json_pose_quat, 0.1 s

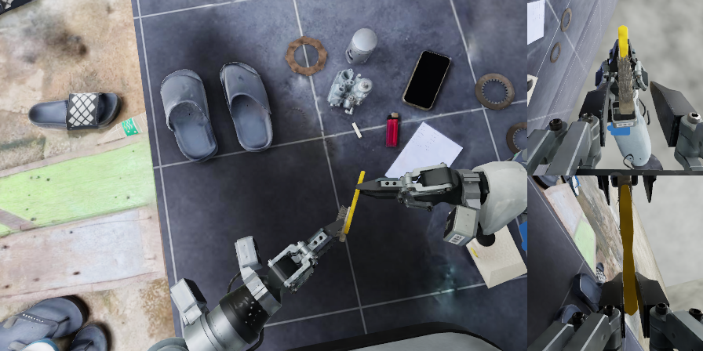R 336 -15 262, 20 96 -17, 36 9 93, 11. L 285 42 281, 48 -87 -10, 36 9 93, 34. Camera 323 139 714, 14 -2 -99, -19 -98 -1
{"right": {"position": [0.336, -0.015, 0.262], "rotation": [0.044, -0.209, -0.737, -0.641], "gripper": 0.011}, "left": {"position": [0.285, 0.042, 0.281], "rotation": [0.669, 0.671, 0.315, 0.047], "gripper": 0.034}}

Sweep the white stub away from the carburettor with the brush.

{"right": {"position": [0.335, -0.045, 0.261], "rotation": [0.041, -0.255, -0.728, -0.635], "gripper": 0.000}, "left": {"position": [0.277, 0.063, 0.279], "rotation": [0.663, 0.680, 0.310, 0.049], "gripper": 0.054}}
